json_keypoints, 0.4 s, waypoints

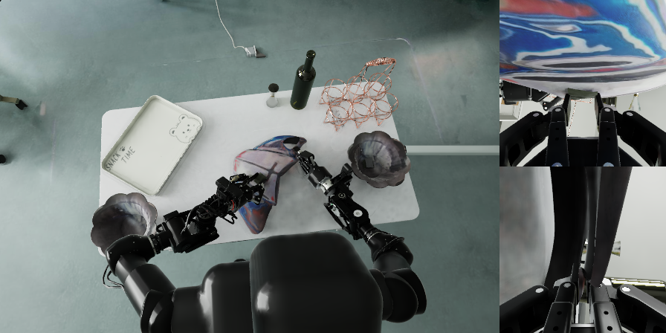R 480 -150 66, 86 46 -20, 19 6 98, 10. L 369 3 109, 57 -67 -47, 70 70 -14, 33. Camera 74 49 1166, 31 -1 -95, -8 -100 -1
{"right": {"points": [375.8, -205.0, 89.2, 476.7, -150.4, 51.0, 482.4, -148.7, 80.2]}, "left": {"points": [299.9, 83.8, 165.7, 387.1, 21.7, 105.4, 350.1, -15.1, 112.8]}}

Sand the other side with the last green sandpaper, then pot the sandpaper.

{"right": {"points": [371.9, -205.5, 83.3, 472.5, -150.3, 46.9, 476.8, -148.9, 66.4]}, "left": {"points": [285.8, 62.4, 170.1, 360.5, -12.7, 112.9, 345.8, -26.1, 114.7]}}
